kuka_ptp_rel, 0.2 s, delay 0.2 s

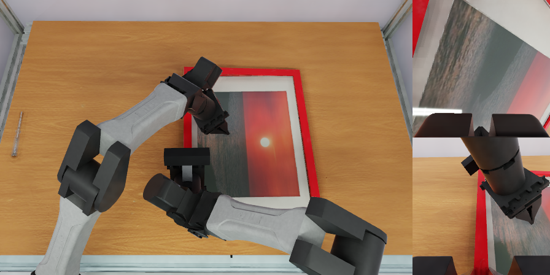R joints 65 111 63 -1 51 44, 286 39 48, 88 4 -47, 3 -100 -3, 18. L joints -35 137 111 -41 15 -63, 392 -62 27, 17 -43 -89, 38 -80 46, 0. Camera 18 5 843, 40 -1 -92, 0 -100 2

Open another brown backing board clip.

R: PTP_REL {A1 -0.34, A2 -0.18, A3 -1.71, A4 2.12, A5 -0.57, A6 -0.42}
R: GRIP(0.0)
L: PTP_REL {A1 -0.02, A2 -0.02, A3 -0.04, A4 0.00, A5 -0.09, A6 -0.03}
